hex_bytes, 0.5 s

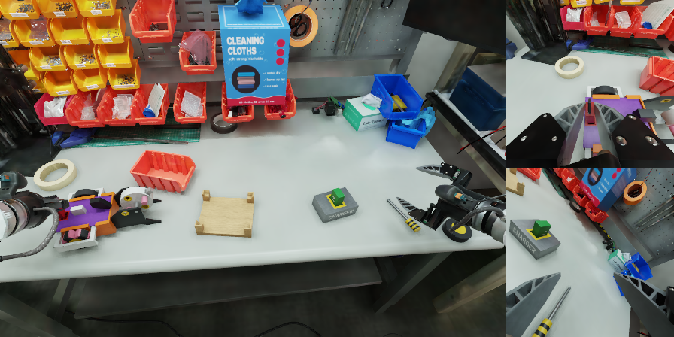R 400 532 445, -40 42 82, 52 -63 58, 84. L -488 549 404, -16 68 72, 98 1 21, 11. Camera 658, 0 73 69, 100 0 0

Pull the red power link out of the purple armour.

8008008008008008000007655A78948007FC7FFFFF
